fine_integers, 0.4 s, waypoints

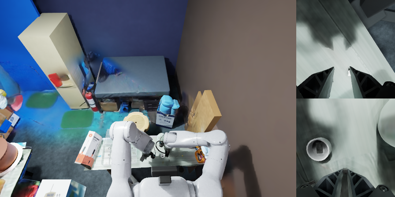R 337 -98 27, 0 0 -100, 96 -28 0, 5. L 298 78 49, 0 -1 -100, -81 58 0, 22. Camera -84 77 1257, 63 -2 -78, -4 -100 0
33667,-9820,2662,-25118,-18845,18,482,29802,7790,4875,14347,-27892,111,2164

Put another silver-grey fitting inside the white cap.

32912,-8416,3522,-26194,-17401,-86,0,29933,8820,5304,13738,-28233,-6,2200
